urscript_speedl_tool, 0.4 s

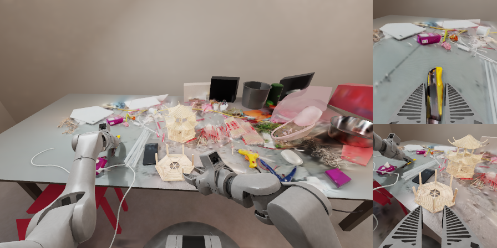R 18 501 410, -45 59 67, 83 0 56, 48. L -439 591 718, -21 62 76, 96 0 26, 47. Base. Camera 612, 0 54 84, 100 0 0

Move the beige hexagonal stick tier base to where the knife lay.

speedl(in_tool([0.000, 0.000, 0.000, 0.00, 0.00, 0.00]), a=5) # right
rq_move(152) # right
speedl(in_tool([0.006, 0.001, 0.001, 0.00, 0.02, 0.00]), a=5) # left
rq_move(110) # left
set_base([0.000, 0.000, 0.000])
